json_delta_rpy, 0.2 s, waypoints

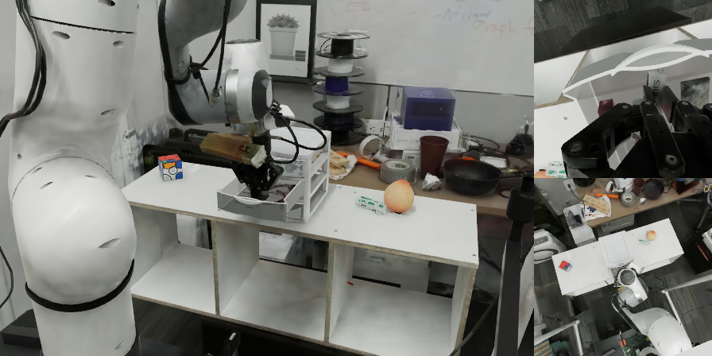R 535 -7 94, 13 -3 -99, 24 97 0, 16. Camera -369 -379 561, 86 33 -40, 36 -93 0

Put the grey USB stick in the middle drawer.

{"arm": {"position": {"x": 5.8, "y": 2.4, "z": -6.0}, "rotation": {"roll": -0.1, "pitch": -0.3, "yaw": 0.5}, "grip": 0.00}}
